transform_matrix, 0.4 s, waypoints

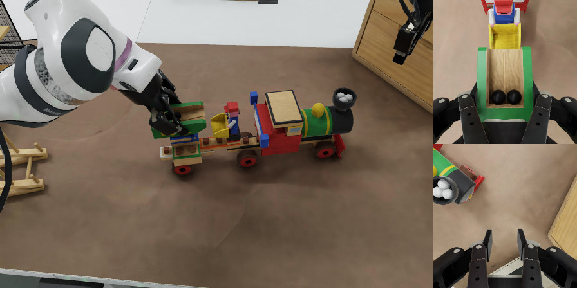R 598 -318 252, 0 0 -100, 80 -60 1, 37. L 471 137 159, 12 -46 -88, -98 -20 -3, 63. Camera -7 -2 703, 61 9 -79, 9 -100 -4
right matrix: 0.602 0.798 0.004 0.598 0.798 -0.602 -0.004 -0.318 0.000 0.006 -1.000 0.252; gripper: 0.037
left matrix: 0.165 -0.979 0.118 0.471 -0.865 -0.201 -0.460 0.137 0.474 -0.026 -0.880 0.159; gripper: 0.063

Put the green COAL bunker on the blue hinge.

right matrix: 0.593 0.805 0.000 0.599 0.805 -0.593 0.001 -0.318 0.001 -0.001 -1.000 0.252
left matrix: 0.165 -0.979 0.117 0.470 -0.865 -0.201 -0.460 0.140 0.474 -0.025 -0.880 0.145; gripper: 0.023
